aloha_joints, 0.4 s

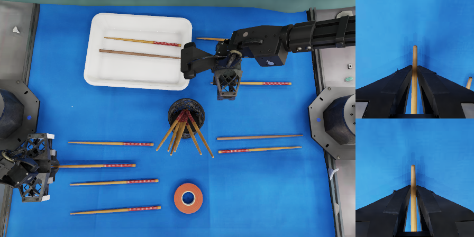R joints -20 17 26 1 48 -20, 118 -132 20, 0 -2 -100, 100 1 0, 4. L joints -41 -9 59 1 40 137, -130 313 27, 1 2 -100, 100 4 1, 4. Camera -133 2 665, 21 -1 -98, 2 -100 2
[-0.715, -0.152, 1.028, 0.010, 0.701, 2.385, 0.05, -0.343, 0.288, 0.462, 0.013, 0.840, -0.350, 0.06]

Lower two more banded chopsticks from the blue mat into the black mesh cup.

[-0.634, -0.427, 0.926, 0.002, 0.928, 2.218, 0.00, -0.319, 0.074, 0.499, 0.008, 0.856, -0.327, 0.00]
